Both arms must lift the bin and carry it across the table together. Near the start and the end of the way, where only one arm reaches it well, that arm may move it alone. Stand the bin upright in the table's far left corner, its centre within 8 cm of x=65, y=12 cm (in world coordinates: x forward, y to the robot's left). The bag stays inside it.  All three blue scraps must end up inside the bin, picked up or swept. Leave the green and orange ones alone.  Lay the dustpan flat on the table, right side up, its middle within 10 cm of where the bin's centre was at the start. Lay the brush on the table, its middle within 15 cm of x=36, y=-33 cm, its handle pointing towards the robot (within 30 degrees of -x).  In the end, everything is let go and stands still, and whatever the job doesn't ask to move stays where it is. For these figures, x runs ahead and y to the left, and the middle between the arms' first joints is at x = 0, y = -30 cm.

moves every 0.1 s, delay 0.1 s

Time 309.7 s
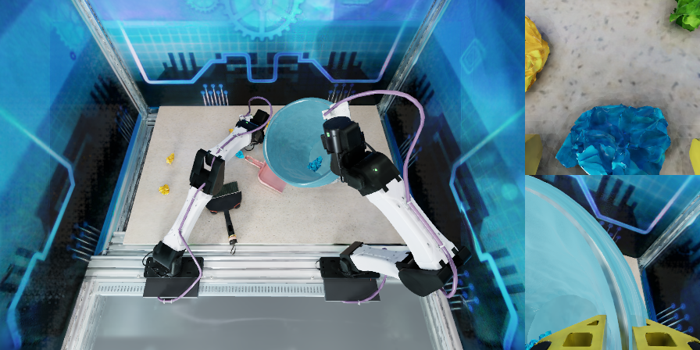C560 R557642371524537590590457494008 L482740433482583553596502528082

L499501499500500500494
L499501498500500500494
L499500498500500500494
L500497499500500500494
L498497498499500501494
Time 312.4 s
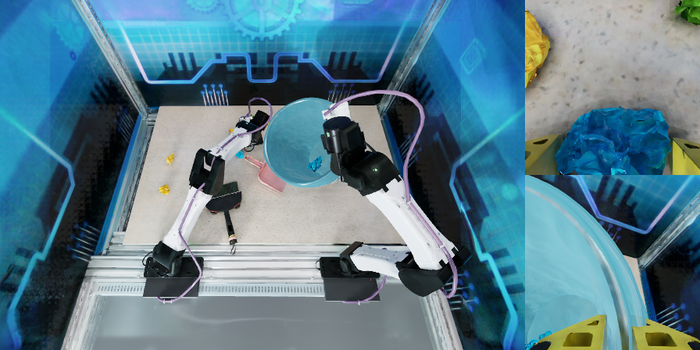C560 R557642371524537590590457494008 L482741432482583553596503528057

L501498501
L501498501
L500498501
L500498502
L501498501
L501498501
L501498501
L500498502
L500483500503500498500
L500468498506500497500
L498448492508502495500
L499435491511504494500
L499433485511508494500
L501438480510511495500
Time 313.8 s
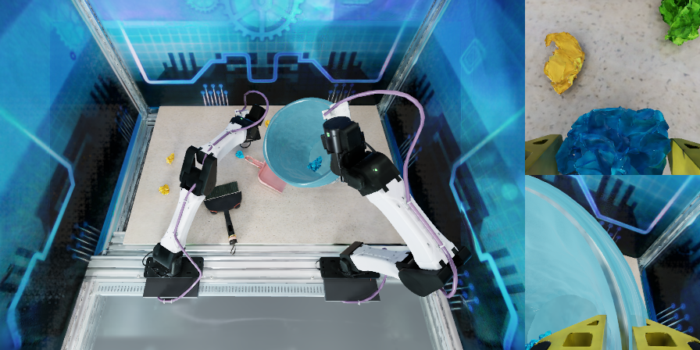C560 R557642371524537590590457494008 L479724428485580558596498527057

L501446474508514497500
L503451471506517498500
L505453469505519498500
L507452467505520498500
L507451466505520499500
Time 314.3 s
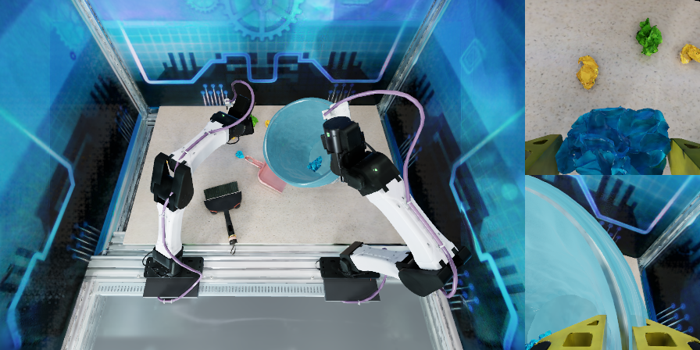C560 R557642371524537590590457494008 L475696416497575566599493512057

L506452465504520500500
L506455462502521501500
L506461459500521502500
L510465456500523503500
L516464455500524503500
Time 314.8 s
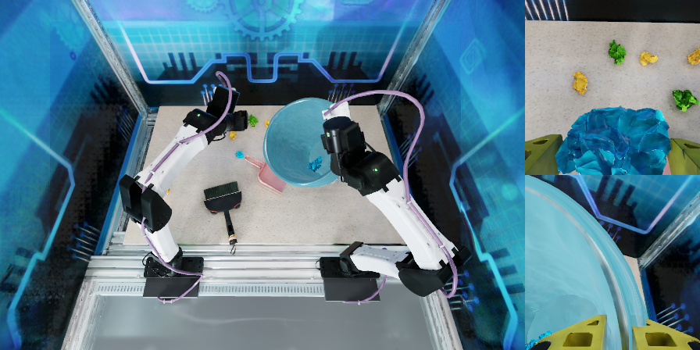C560 R557642371524537590590457494008 L474670401514568572599491490057

L525463455501526502500
L533461455503528501500
L537470459503526501500
L539480464503525501500
L538488470502522501500
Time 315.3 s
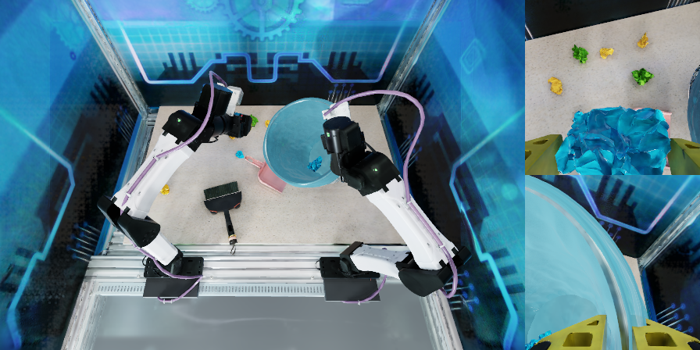C560 R557642371524537590590457494008 L482652384533564569592493462057

L540493474502521501500
L543493476503520500500
L546492476504520499500
L548494478504520498500
L549495479505519498500
